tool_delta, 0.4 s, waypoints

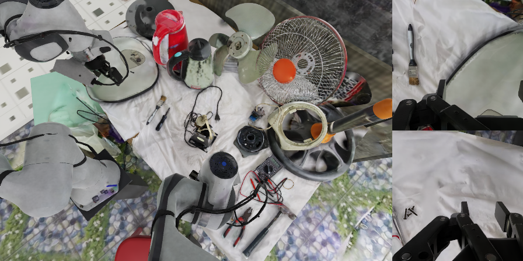R 28 783 14, -10 99 -14, -82 0 57, 38. L -345 667 423, 0 100 0, -91 0 42, 88. Camera 875, 0 95 30, 100 0 0

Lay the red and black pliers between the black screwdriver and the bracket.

R538335515498510510499 L500500500500500500500
